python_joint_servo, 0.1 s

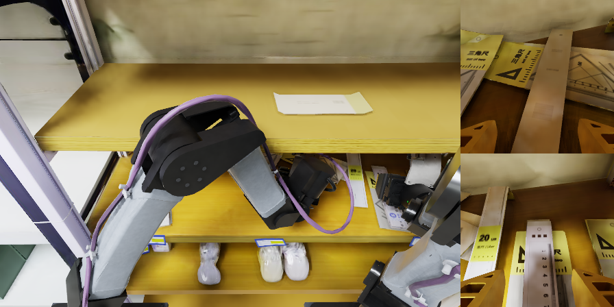R joints -43 75 11 35 -29 -15, 276 -376 67, 89 -16 -43, -18 -98 -1, 45. L joints -61 128 62 37 -39 -18, 340 -170 27, 88 -29 -37, -32 -95 -1, 55. Camera -155 6 526, 76 1 -65, 0 -100 -1
right.servo_j([-0.750, 1.307, 0.185, 0.603, -0.507, -0.259])
right.gripper.move(0.045)
left.servo_j([-1.068, 2.230, 1.084, 0.646, -0.685, -0.322])
left.gripper.move(0.055)

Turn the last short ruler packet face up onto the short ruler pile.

right.gripper.move(0.046)
left.servo_j([-1.067, 2.249, 1.087, 0.652, -0.686, -0.327])
left.gripper.move(0.056)
